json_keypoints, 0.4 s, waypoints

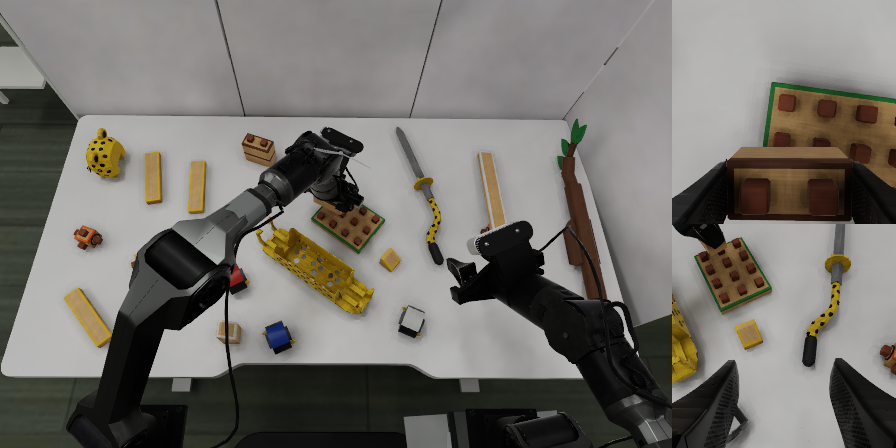R 256 -216 216, 63 31 -71, 43 -90 -1, 51. L 434 4 89, 24 -11 -96, -46 -89 -2, 63. Camera 4 -2 856, 43 -1 -90, 2 -100 2
{"right": {"points": [180.2, -253.9, 300.8, 240.4, -184.1, 216.1, 271.3, -248.5, 215.1]}, "left": {"points": [405.0, 16.4, 204.6, 414.9, -33.2, 88.1, 453.4, 40.6, 89.7]}}

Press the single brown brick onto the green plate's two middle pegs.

{"right": {"points": [180.3, -254.1, 300.9, 240.4, -184.3, 216.2, 271.4, -248.5, 215.2]}, "left": {"points": [394.7, -8.0, 201.1, 409.5, -42.8, 85.2, 433.6, -7.3, 85.6]}}
